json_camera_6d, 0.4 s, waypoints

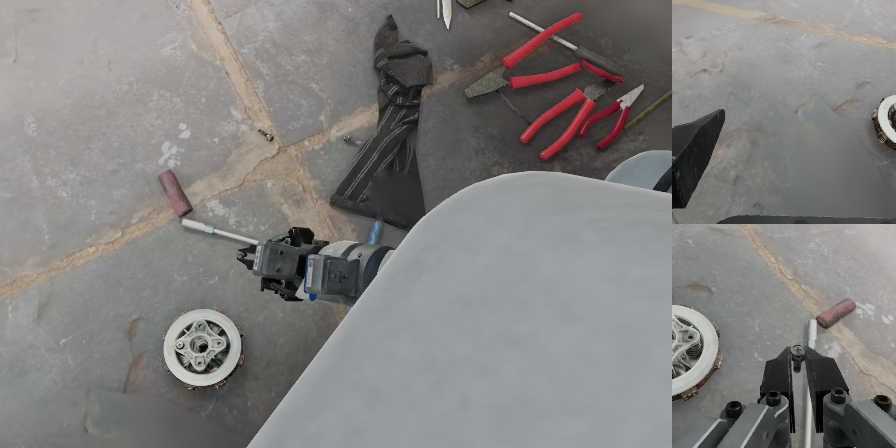R -123 42 1104, -72 -9 69, 13 -99 1, 10. L -270 315 913, -56 -38 74, 73 -65 21, 101. Camera 1203, 0 -31 -95
{"right": {"position": [-0.123, 0.042, 1.104], "rotation": [-0.678, -0.096, -0.728, 0.131, -0.991, 0.009], "gripper": 0.010}, "left": {"position": [-0.270, 0.315, 0.913], "rotation": [-0.403, -0.652, -0.642, 0.728, -0.654, 0.207], "gripper": 0.101}}

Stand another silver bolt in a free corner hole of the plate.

{"right": {"position": [-0.182, 0.119, 1.106], "rotation": [-0.535, -0.307, -0.787, 0.165, -0.952, 0.259], "gripper": 0.000}, "left": {"position": [-0.270, 0.315, 0.913], "rotation": [-0.403, -0.652, -0.642, 0.728, -0.654, 0.207], "gripper": 0.101}}
